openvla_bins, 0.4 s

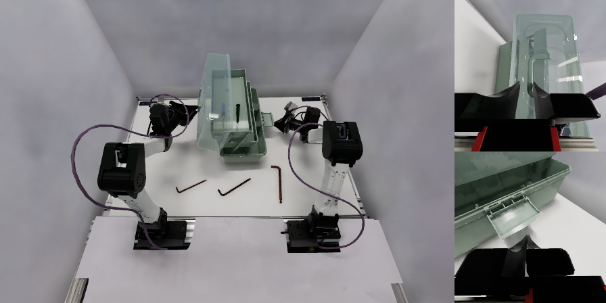R 245 -146 1003, -81 -37 46, 56 -72 41, 0. L -147 -190 865, 43 -69 58, 27 -51 -82, 30. Camera 854, -2 -51 -86

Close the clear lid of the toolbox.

128 128 128 128 128 128 0 128 128 129 128 128 128 95
